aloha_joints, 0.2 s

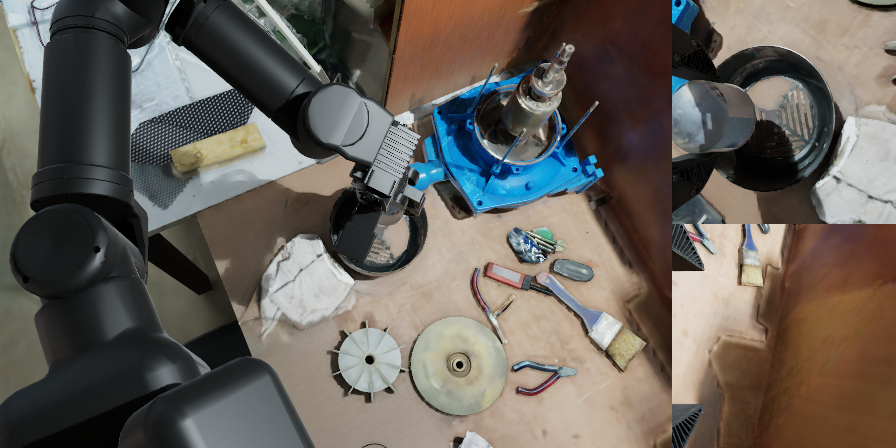R joints 3 -20 -19 -138 -3 77 37, 485 -321 183, 78 24 -58, 29 -96 -1, 108. L joints 87 111 65 -128 -22 14 -70, 369 258 102, 13 6 -99, -65 76 -3, 66. Camera 171 21 1064, 10 23 -97, 91 -41 0
[1.519, 1.933, 1.143, -2.234, -0.388, 0.248, -1.217, 0.61, 0.050, -0.350, -0.328, -2.404, -0.059, 1.337, 0.640, 1.00]

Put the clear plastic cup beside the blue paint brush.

[1.512, 1.963, 1.156, -2.237, -0.369, 0.267, -1.237, 0.59, 0.050, -0.350, -0.328, -2.404, -0.059, 1.337, 0.640, 1.00]
